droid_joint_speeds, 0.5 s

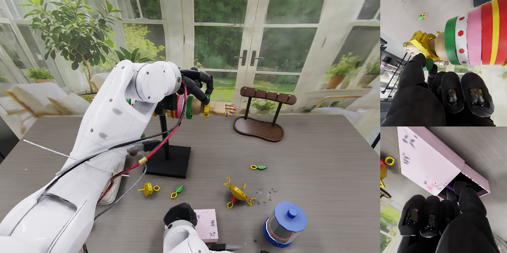R joints -69 -70 13 -99 -92 41 53, 339 20 23, 0 3 -100, -100 -3 0, 9, tips -10 -143 201, -1 -150 192, -10 -117 108, 4 -115 106, 15 -113 97. L joints 46 -87 -64 -80 56 4 -50, 592 -64 337, -12 -70 -71, 99 -12 -4, 15, tips -8 144 196, -1 154 181, -8 129 111, 4 125 96, 20 119 86. Camera 87 -21 690, 73 2 -68, 2 -100 -1

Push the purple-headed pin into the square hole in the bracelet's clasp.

[-0.04, 0.02, 0.03, -0.01, 0.05, 0.01, -0.11, 0.98, 0.000, 0.000, 0.000, 0.000, 0.000, 0.000, 0.000, 0.000, 0.000, 0.000, 0.000, 0.000, 0.000, 0.000, 0.000, 0.00, 0.00, 0.00, 0.00, 0.00, 0.00, 0.00, 1.00, 0.000, 0.000, 0.000, 0.000, 0.000, 0.000, 0.000, 0.000, 0.000, 0.000, 0.000, 0.000, 0.000, 0.000, 0.000]
